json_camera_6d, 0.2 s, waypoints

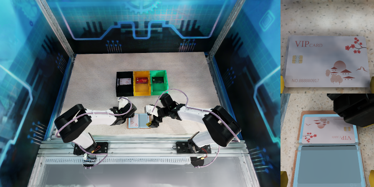R 46 153 937, -77 35 53, -3 -86 52, 80. L -106 105 1011, 0 -19 98, 100 0 0, 84. Camera 942, -1 -50 -86
{"right": {"position": [0.046, 0.153, 0.937], "rotation": [-0.635, -0.381, -0.672, -0.031, -0.856, 0.516], "gripper": 0.080}, "left": {"position": [-0.106, 0.105, 1.011], "rotation": [0.000, -0.982, -0.189, 1.000, 0.001, -0.003], "gripper": 0.084}}

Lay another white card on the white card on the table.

{"right": {"position": [0.046, 0.153, 0.937], "rotation": [-0.635, -0.382, -0.671, -0.031, -0.856, 0.516], "gripper": 0.080}, "left": {"position": [-0.106, 0.101, 1.011], "rotation": [-0.012, -0.977, -0.214, 1.000, -0.014, 0.007], "gripper": 0.081}}
